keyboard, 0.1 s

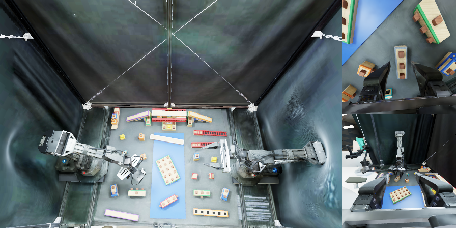R 165 917 240, -100 -3 0, 0 2 100, 67. L -217 1198 220, 15 98 -11, -62 1 -79, 54. Camera 1233, 1 89 45, 100 -1 0

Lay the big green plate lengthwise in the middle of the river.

-
